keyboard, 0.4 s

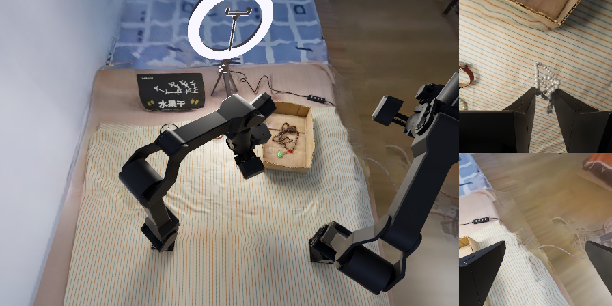R 455 530 377, 40 69 60, 84 -3 -54, 86. L 45 717 376, 7 100 7, 40 3 -92, 15. Camera 831, 1 88 48, 100 -2 0

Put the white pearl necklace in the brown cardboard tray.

L> d76 r35 w34 i4 e3 l4 x15
